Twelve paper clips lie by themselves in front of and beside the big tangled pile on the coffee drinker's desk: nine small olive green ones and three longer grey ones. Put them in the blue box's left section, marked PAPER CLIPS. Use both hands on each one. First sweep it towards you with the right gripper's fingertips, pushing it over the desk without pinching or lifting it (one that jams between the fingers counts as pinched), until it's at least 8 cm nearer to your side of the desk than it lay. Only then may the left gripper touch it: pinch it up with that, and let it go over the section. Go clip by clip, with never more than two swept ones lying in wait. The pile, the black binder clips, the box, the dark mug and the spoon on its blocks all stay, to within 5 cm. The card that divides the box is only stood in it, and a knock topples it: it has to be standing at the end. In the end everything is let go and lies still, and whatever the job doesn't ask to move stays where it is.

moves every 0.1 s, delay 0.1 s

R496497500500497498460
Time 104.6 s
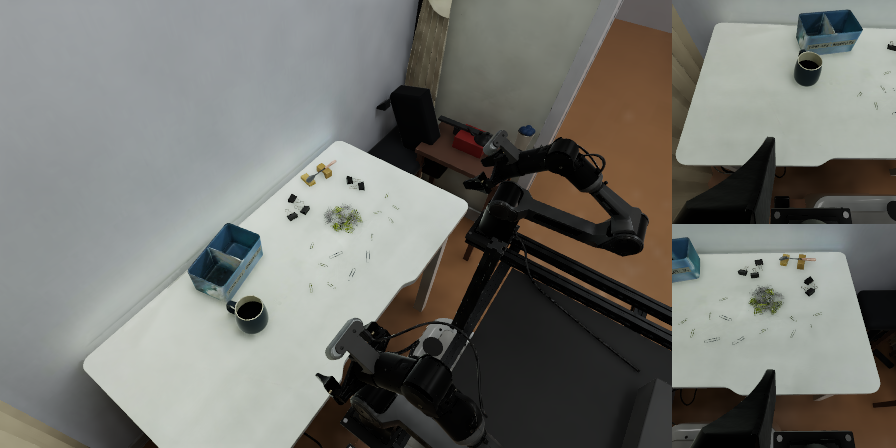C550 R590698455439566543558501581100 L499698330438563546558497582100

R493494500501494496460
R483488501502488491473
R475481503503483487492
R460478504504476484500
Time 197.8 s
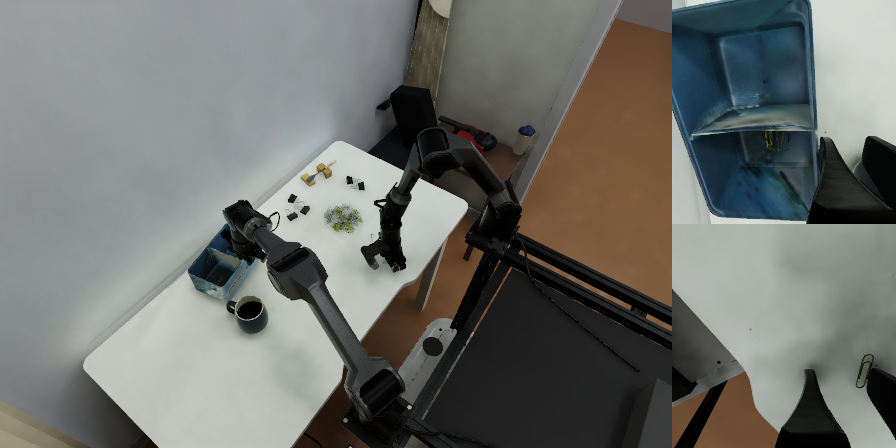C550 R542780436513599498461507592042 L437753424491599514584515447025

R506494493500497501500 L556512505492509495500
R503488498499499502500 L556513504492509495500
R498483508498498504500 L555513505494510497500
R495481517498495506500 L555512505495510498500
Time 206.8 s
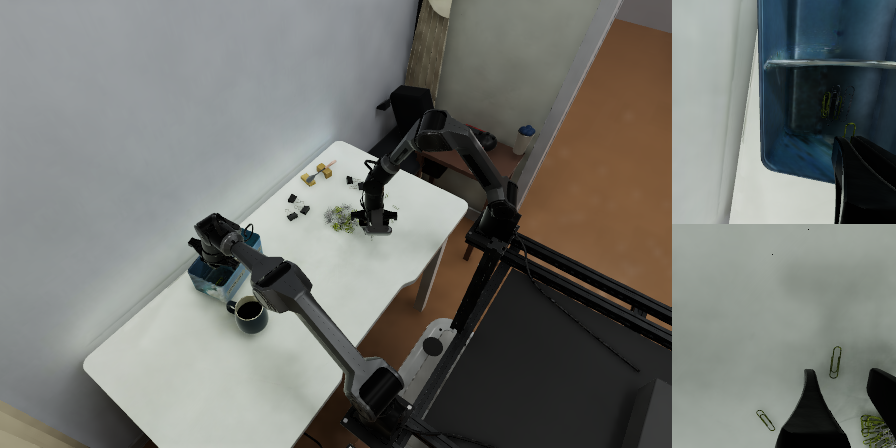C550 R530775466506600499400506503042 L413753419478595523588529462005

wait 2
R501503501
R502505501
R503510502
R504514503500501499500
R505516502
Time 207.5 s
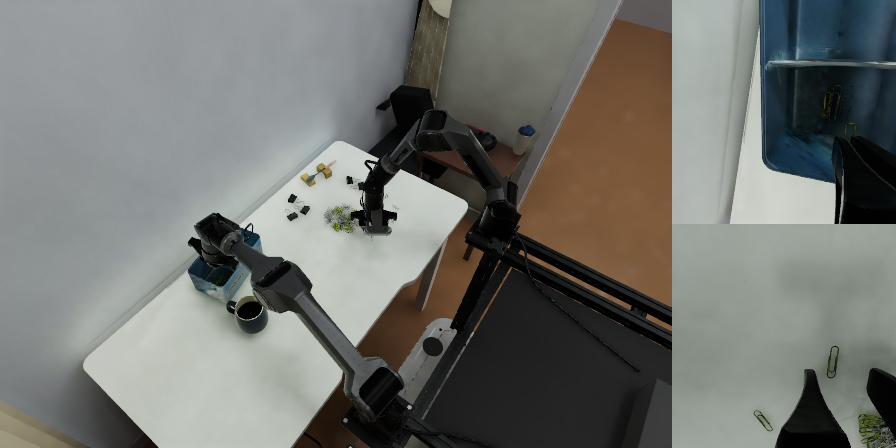C550 R529776466505600500400505503042 L413753419478595523588529462005

R505516502
R504513502
R502509502
R505507503
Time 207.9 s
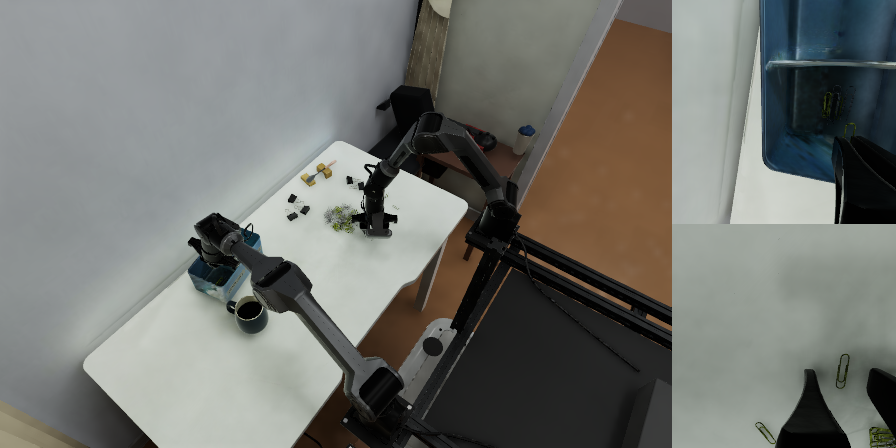C550 R530779466506600500400506503042 L413753419478595523588529462005

R508506502
R513505502 L500505499499501500495
R517505501 L500510499
R516503500499504499500 L500521500499502500495
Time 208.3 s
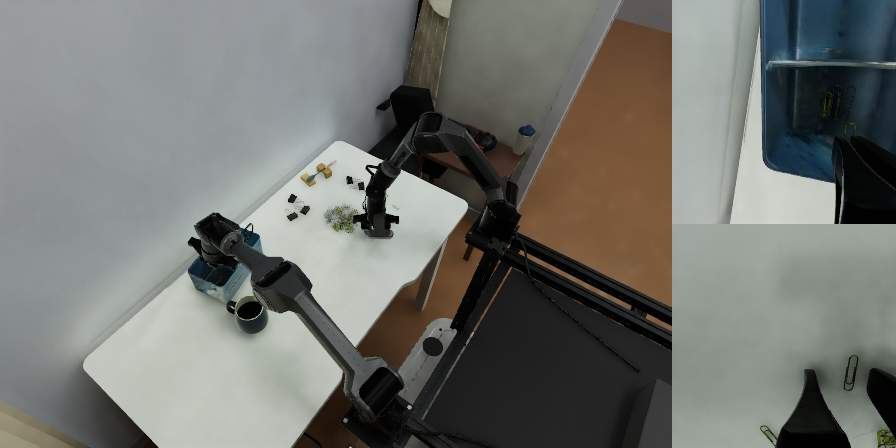C550 R532780466506600500400506504042 L413753419478595523588529462005

R513501500500508500500 L500532500
R511501499500515500500 L500540499
R509501498499522500500 L501543499
R508500496499527500500 L501537498
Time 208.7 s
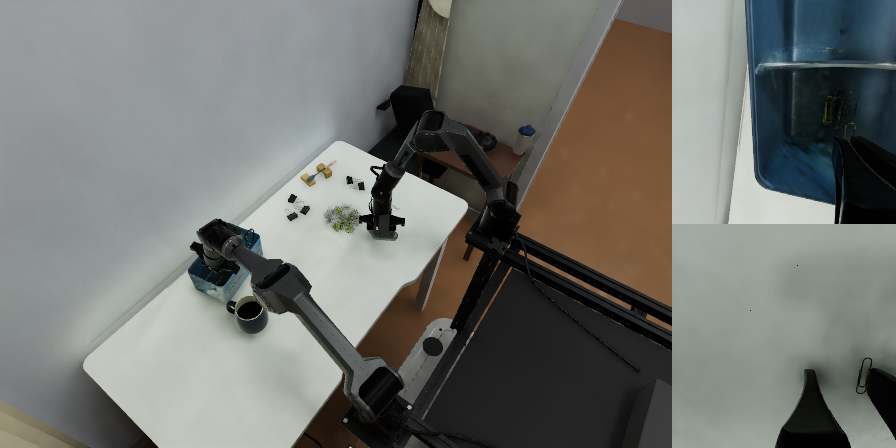C550 R536780465507600499401507514042 L413760420478595523587530461005

R508500495500530500500 L500529498
R507500494500532500500 L500516498499500499521
R506501493501533500500 L500507498499500500521
R505501492501532500500 L499499499499500500514
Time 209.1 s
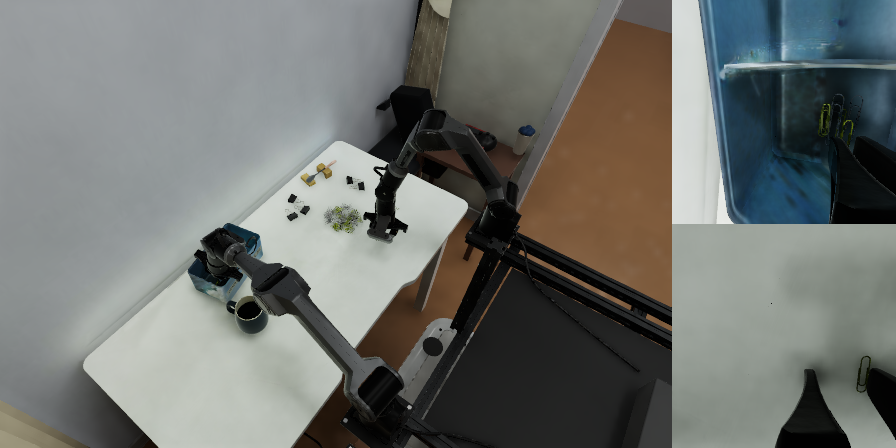C550 R539780463506600497411507546042 L413768420479595523587529461017

R505501491501532499500 L500496498
R504500490501532499500 L500488498
R504500490501532498500 L501484497
R503500490501532498500 L501473497
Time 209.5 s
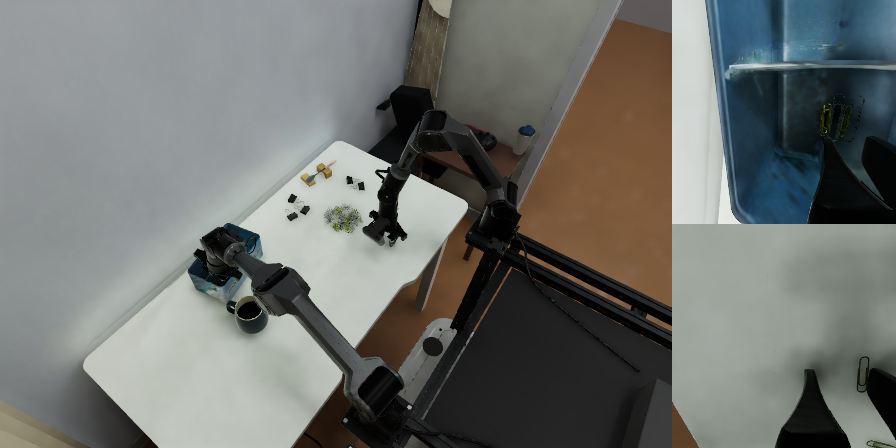C550 R540780460506600496435507576042 L413767420479595523587529461025

R503500490501531497500 L500464498
R503501489501529497500 L502465499
R503501488501527497500 L505470500499502500500
R507501480501517495500 L513479501498503498500
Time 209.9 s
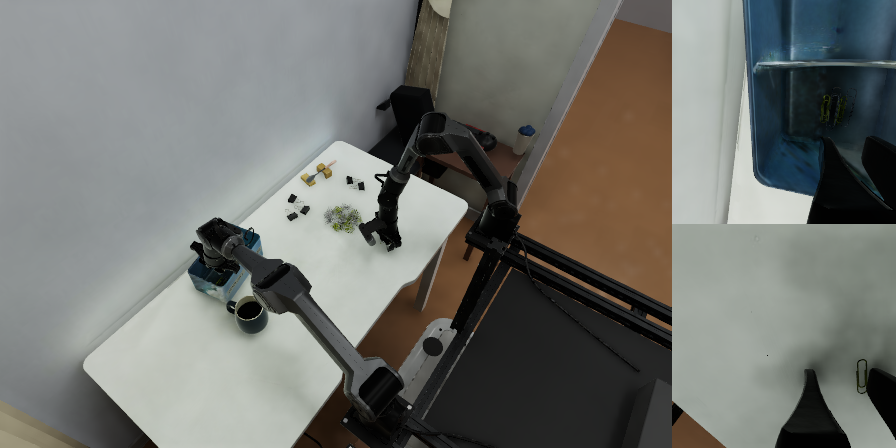C550 R539780457506600495465507594042 L413757420479595523587529461025

R511501473501508494500 L520487501496503496500
R514501468500501494500 L528493502495504495500
R516501467500498494500 L536499502493505494500
R516501467500497494500 L544504503492507493500
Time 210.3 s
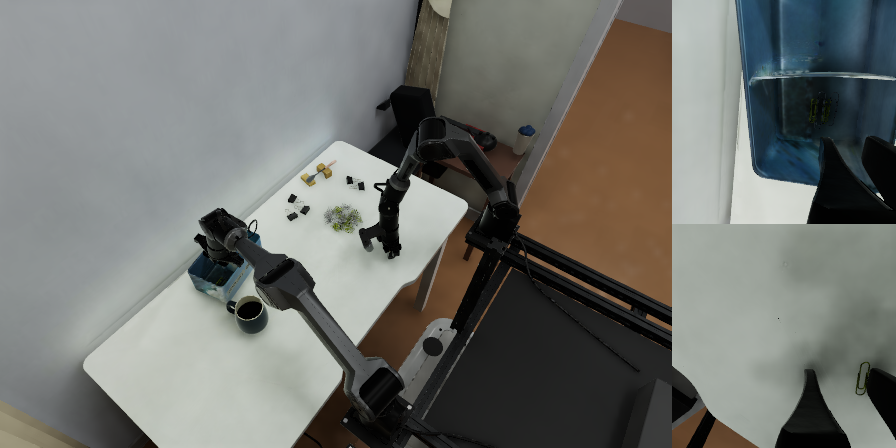C550 R540780448509600496476506597042 L419752421482596521586525457025

R516501468501498494500 L549506504492508493500
R515502471501499495500 L553507504492509493500
R514502474500499496500 L554509504491509494500
R512502480 L554510504492510495500
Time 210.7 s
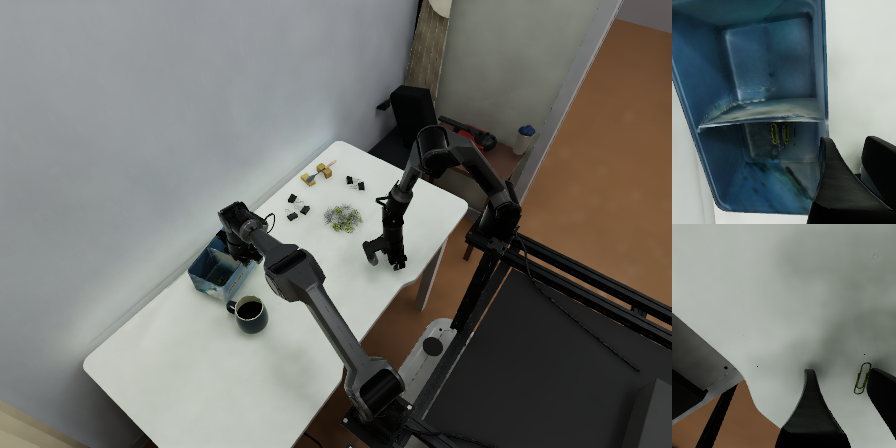C550 R543780438513599497474507596042 L434753423491599514583516447025

R510502485 L555511504492511495500
R507496493 L554512504492511496500
R505490499500500500500 L553512504493512496500
R503485510500505501500 L552512504495512498500
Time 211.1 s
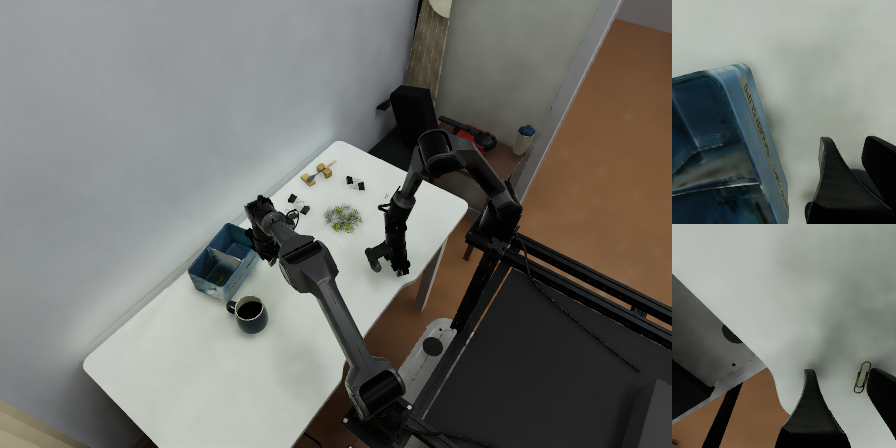C550 R545780433513599497473507596042 L453757426498600507576506436025

R502482518499510502500 L552511504497513500500
R502486530499520501500 L552511505499513501500
R502491538499526500500 L551511507500513501500
R502496543499533499500 L550511507501513501500
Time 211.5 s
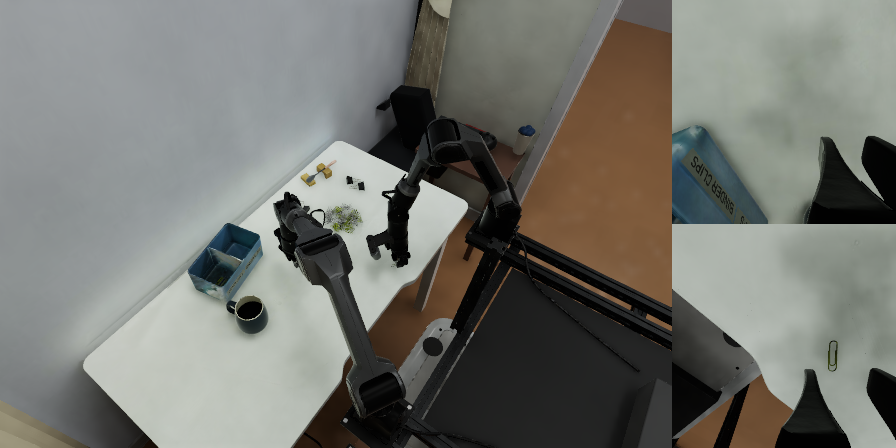C550 R545775440510599494486507599042 L471761427501600503567501426025

R502498544499536500500 L550511507501513501500
R501499544500538501500 L550511507500513502500
R498499543500539503500 L551511506500514502500
R496499543501539504500 L551511506500513501500
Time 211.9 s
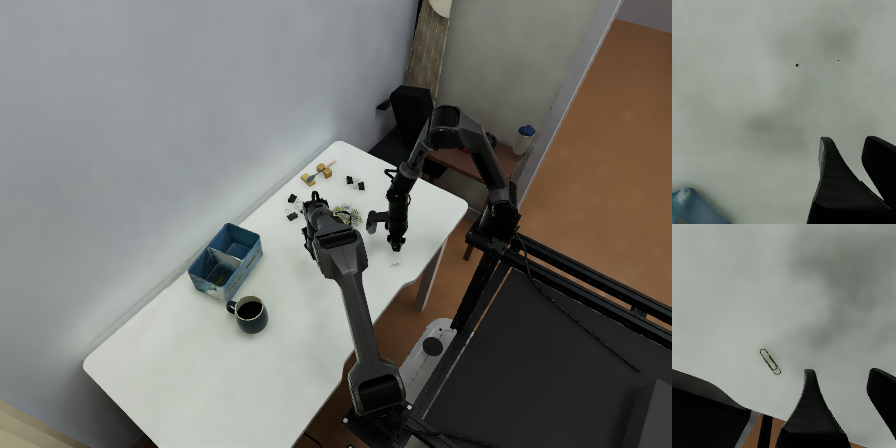C550 R546774454507599491527507596042 L489764430502600503555502417025

R494500544502539505500 L551512505500512501500
R493501546503538505500 L550513505500512501500
R493502548503538504500 L551515504499511501500
R494504545502533503500 L552518502499510501500
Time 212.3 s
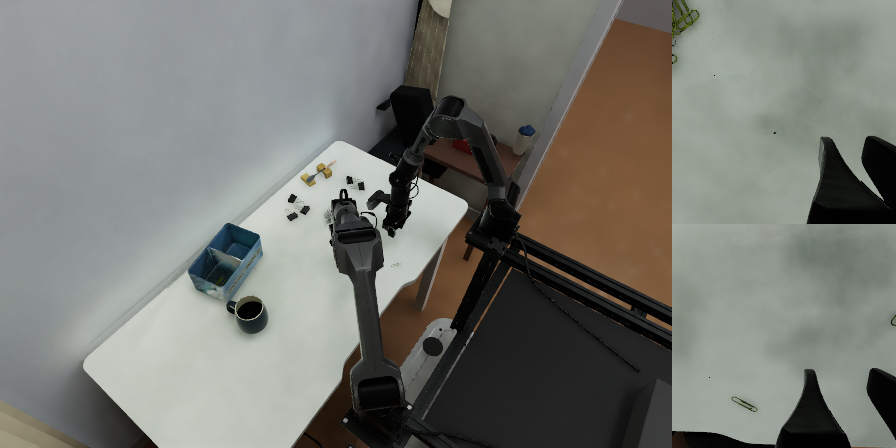C550 R545773469498600492565508575042 L506766433502600505542504409025

R496506541502528502500 L552519502499509501500
R499506531501519501500 L550517505499508501500
R500506523501513500500 L548516506500508501500
R501506513500506499500 L542514505499506501500
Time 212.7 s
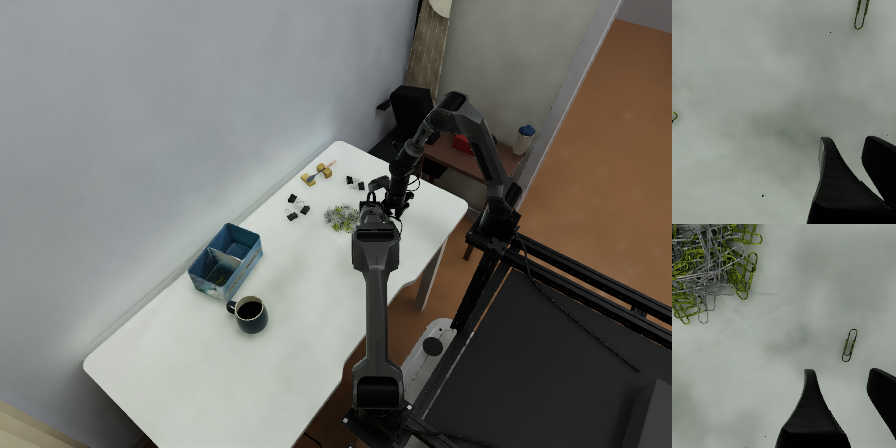C550 R543773481493600495585509551042 L524770435503600504531503405025

R501505507 L538513503499504501500
R502505503 L530512500
R502504502 L524511498
R503504502 L516510497497500501500
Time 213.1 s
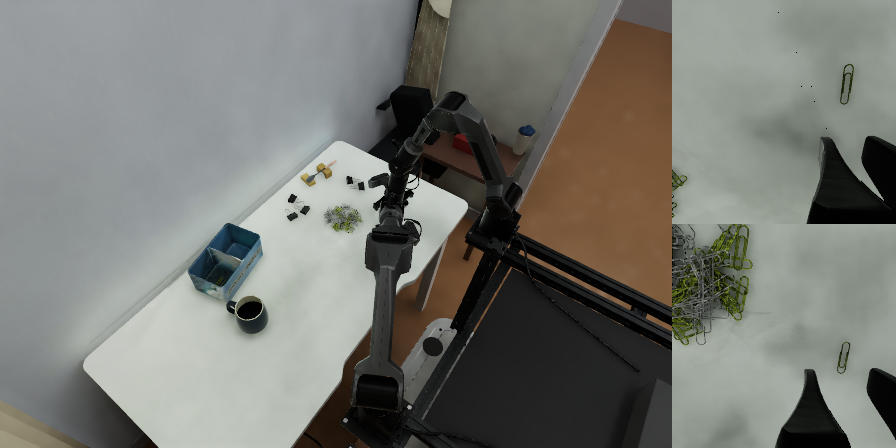C550 R543774484492600496587509548042 L537773437503600506526505404025

R503505502 L511509496497500502500
R502504501 L504507496497499502500
R501502500 L500506495
L498505495
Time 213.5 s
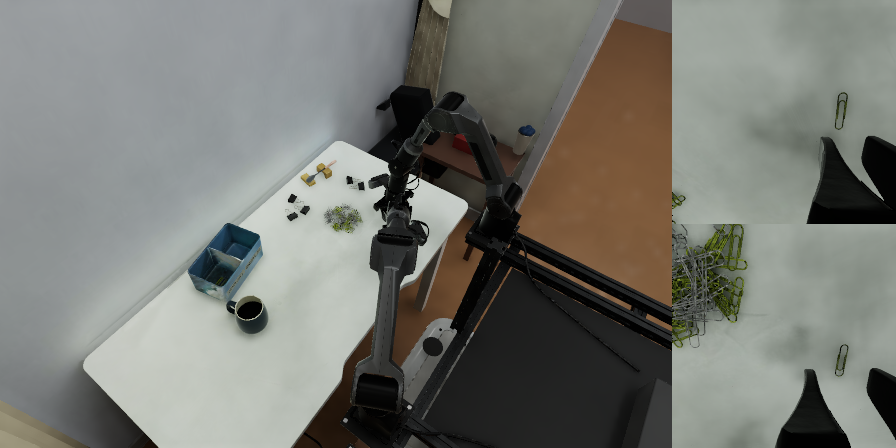C550 R543775484493600496587508548042 L542774438503600505526504404025

L497506495
L497506495
L497506495
L498505496
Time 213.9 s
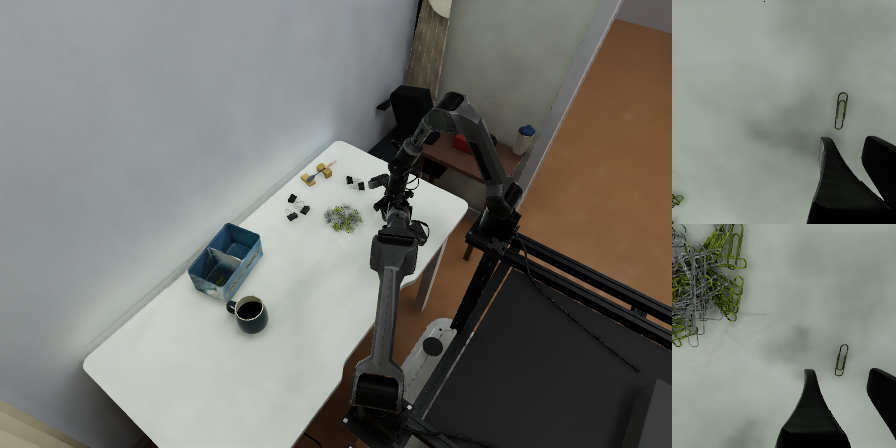C550 R543775484493600496587508549042 L542774438503600505527504404025

L499503497
hold
hold
hold
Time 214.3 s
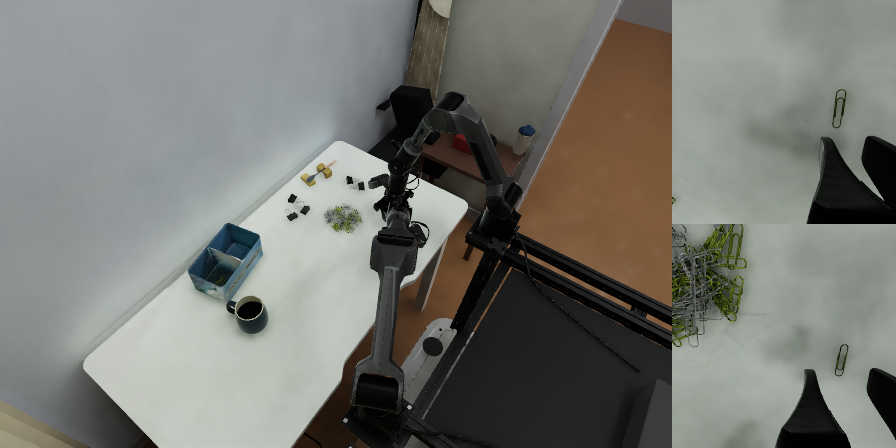C550 R543775484493600496587508549042 L541775437502600503527503404025

L502502501
L504504502
L508507503
L511510504500499500500
L510513504
L507514503
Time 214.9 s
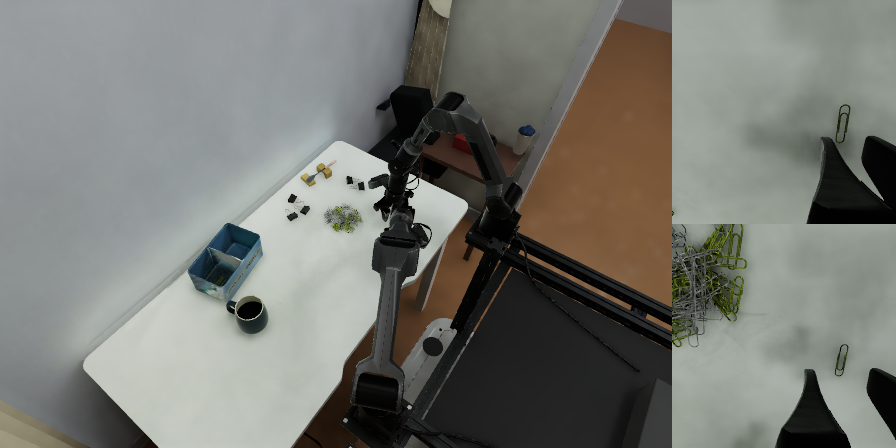C550 R543775484493600496587508549042 L544778438502600504527503404025

L503512501
L501510501
L500505501
L500505500
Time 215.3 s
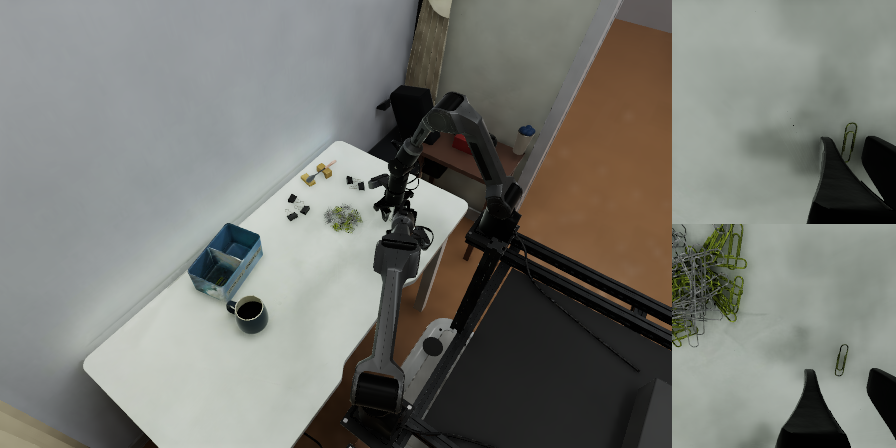C550 R543775484493600496587508549042 L545781438502600504528503404025

L500505499500500500475
L500505499500500499475
L499497499500500499489
L498490498500500500495
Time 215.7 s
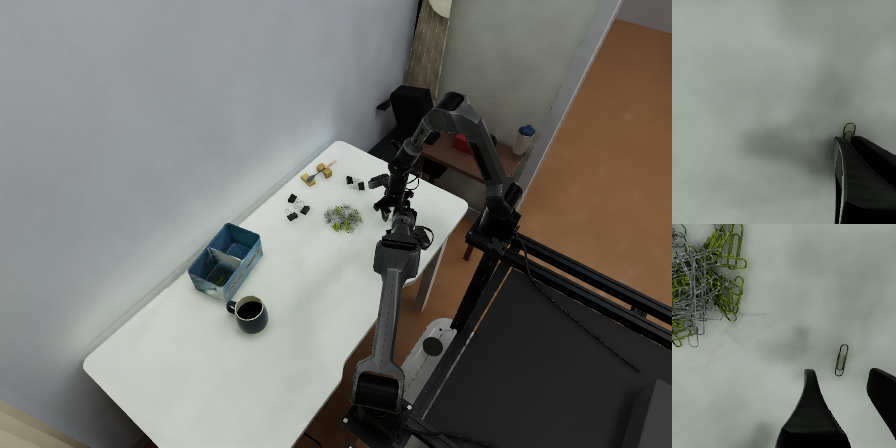C550 R543775484493600496587508549042 L545781439501600504527503404005

L489483495500499500495
L480475496500497500495
L461473496502494499495
L446475496502492499495
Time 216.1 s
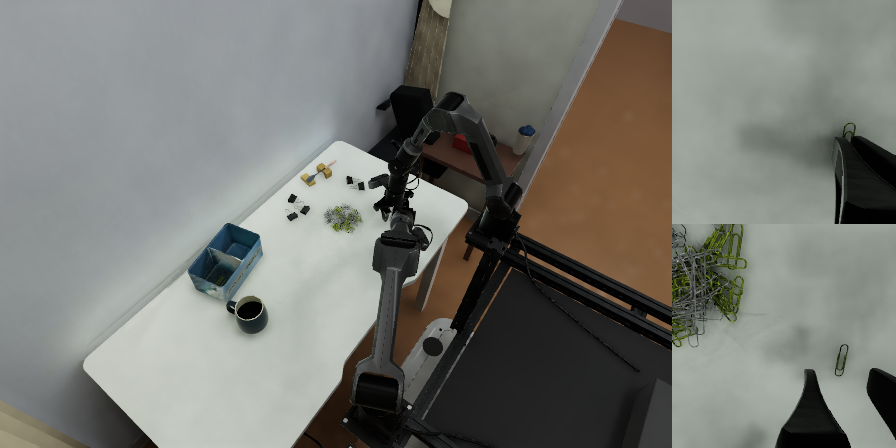C550 R543775484493600496587508549042 L542778435501600501529501404005

L429477493503489499495
L421478492503487500495
L418477490503485500495
L418477490503484500495
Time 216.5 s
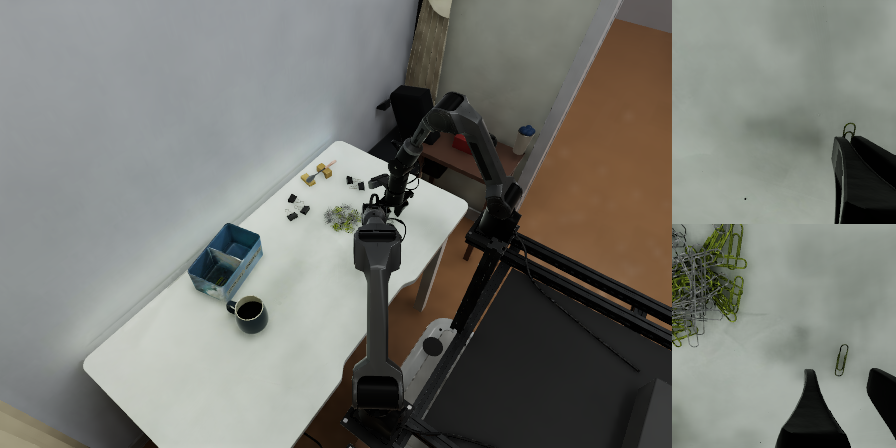C550 R543775484493600496587508549042 L520771431501600500542500409005

L419477489503483500495
L418477488503483500495
L418476487503482500495
L418476485502482500495
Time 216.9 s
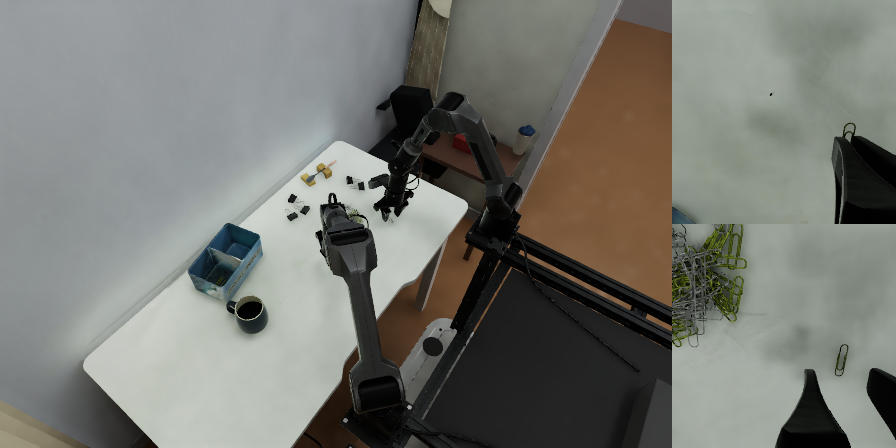C550 R543775484493600496587508549042 L493766427500600502560502420005

L419475484502482500495
L420474485502482500495
L420474486502482500495
L420475486502483500495
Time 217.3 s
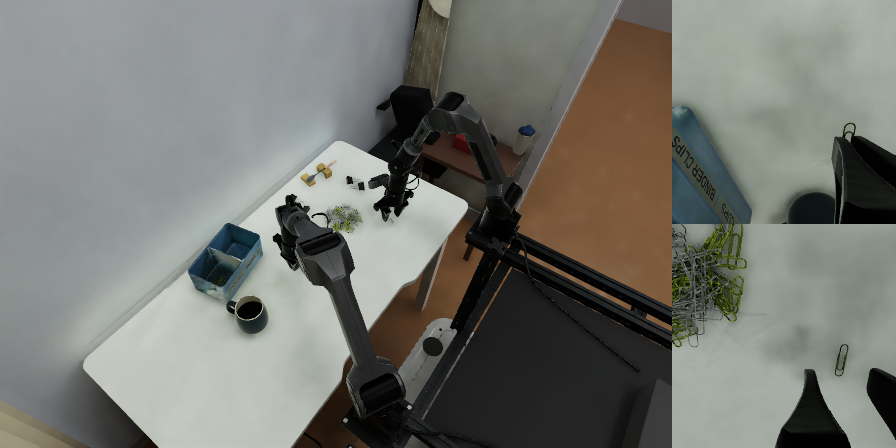C550 R543775484493600496587508549042 L465759422498600503576504435005

L421481487505484501495
L421486488508485504495
L422490494511487507495
L422492500513489509495
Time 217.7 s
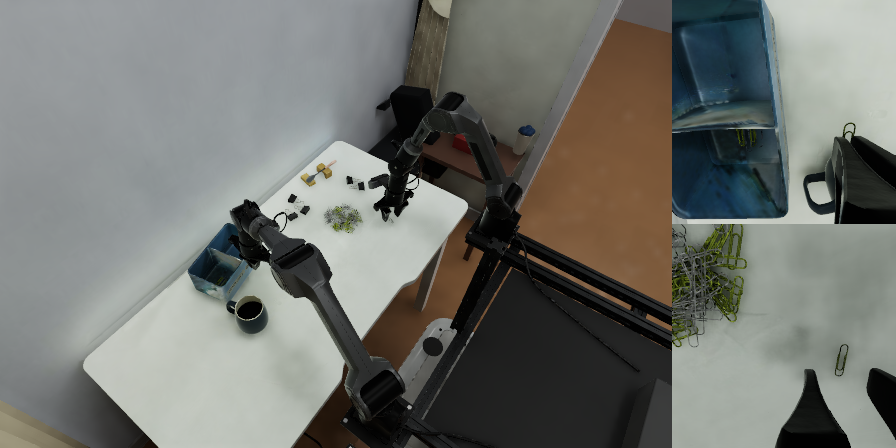C550 R543775484493600496587508549042 L438754419493599509587511451005

L431495504513494511495
L440496506513498512495
L456497507511501511495
L467496509510502510495
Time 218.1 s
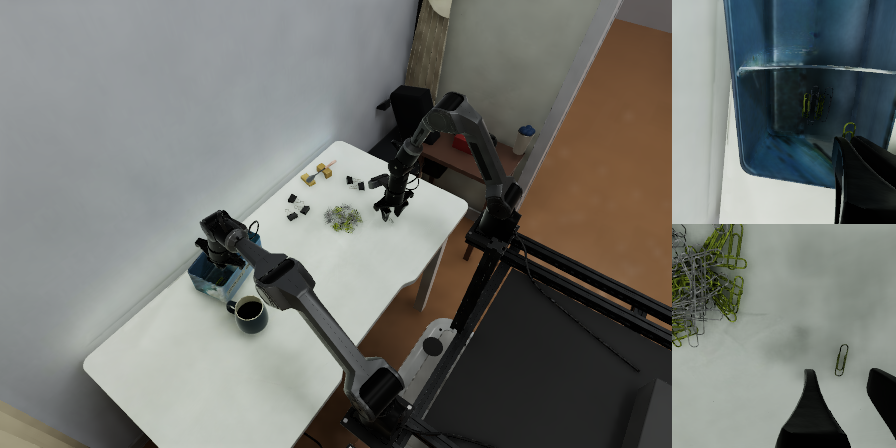C550 R543775484493600496587508549042 L417754419481596519588525460005

L480495508507501507495
L489494506505501504495
L493494504504501502495
L494495503503500502495
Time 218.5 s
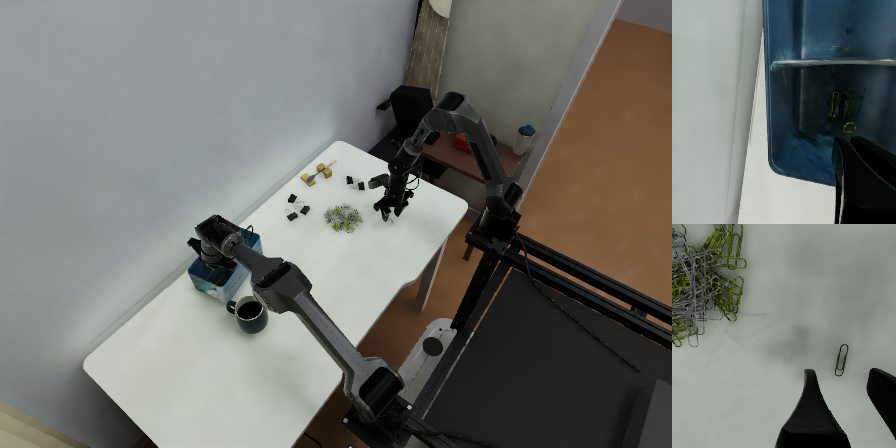C550 R543775484493600496587508549042 L411754420476594524586532460005

L495495503503500502495
L495495503503500502495
L496495501
L498496500
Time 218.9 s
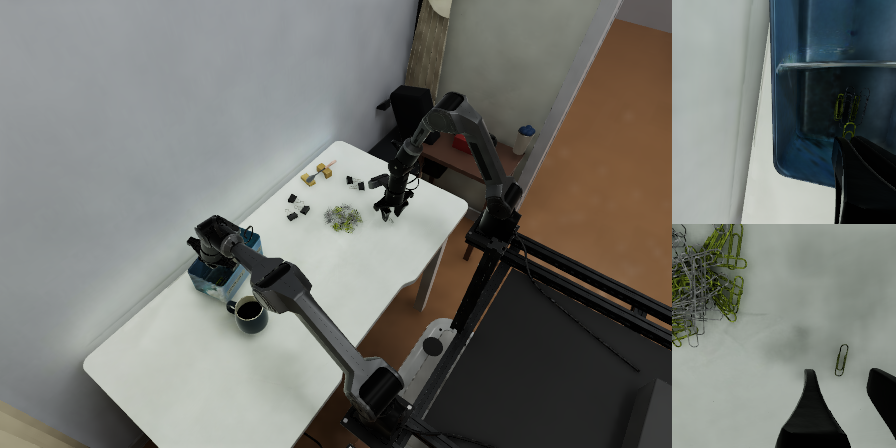C550 R543775484493600496587508549042 L411754421474593526585534461005

L499496500
L499495501
L500496501
L500497501
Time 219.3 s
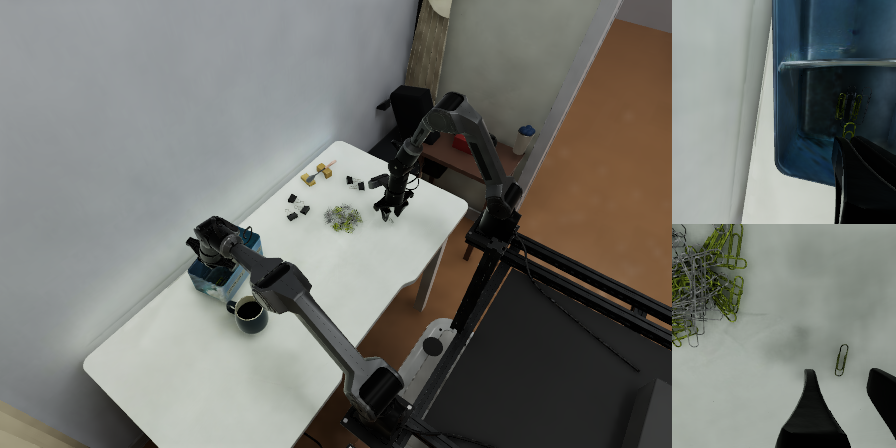C550 R543775484493600496587508549042 L410754421474593526585535461005

hold
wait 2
R501503499
R501505499500502500500
R501509499
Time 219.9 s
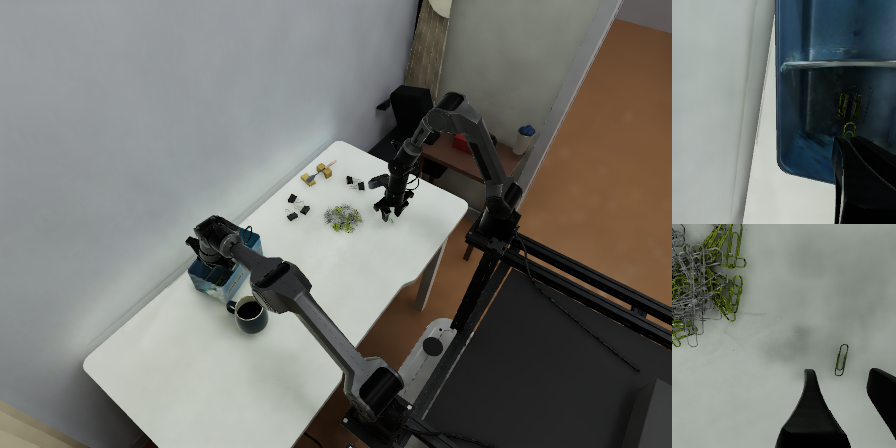C550 R544775484494600496587508549042 L410753421474593527585535461005

R501512498499503500500
R500512499500503500500
R499511500
R497508502
